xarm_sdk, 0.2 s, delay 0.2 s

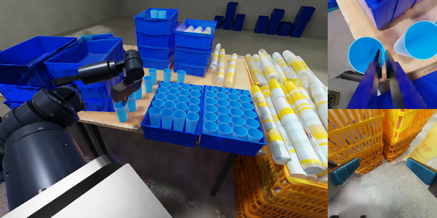R 645 -407 -56, 75 1 -67, -1 -100 -2, 92. L 413 696 108, -8 35 -93, 98 18 -2, 6. Base. Head 48 41. Camera 124 60 645, 51 56 -66, 74 -67 0
right.set_servo_cartesian([644.8, -406.6, -55.8, -178.6, -48.2, -1.4])
right.set_gripper_position(847)
left.set_servo_cartesian([413.2, 696.3, 108.5, -179.0, -21.2, 100.0])
left.set_gripper_position(55)
base.move(0.0, 0.0, 0.0)
head.move(47.8, 41.0)

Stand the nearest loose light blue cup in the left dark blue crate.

right.set_servo_cartesian([644.9, -406.5, -55.7, -178.6, -48.2, -1.4])
left.set_servo_cartesian([411.7, 696.2, 113.4, -178.6, -21.4, 99.9])
left.set_gripper_position(0)
